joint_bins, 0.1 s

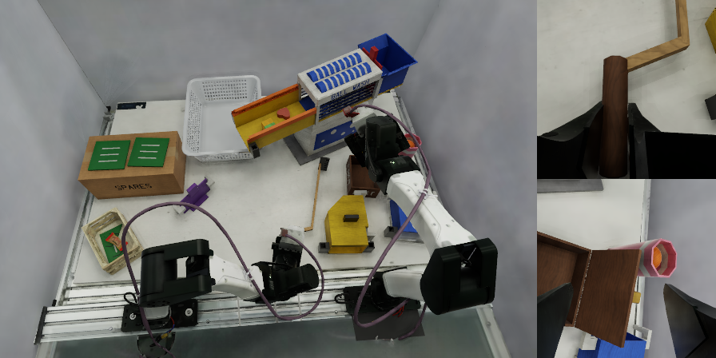R joints 8 74 57 -16 24 -28, 376 -341 207, 81 -32 -49, 5 -80 60, 83. L joints -86 108 49 10 -59 -46, 164 -65 27, 88 -26 -39, -28 -96 1, 20. Camera -141 10 932, 51 -3 -86, -7 -100 -1

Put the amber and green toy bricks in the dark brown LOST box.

128 128 128 128 128 128 254 128 128 128 128 128 128 0
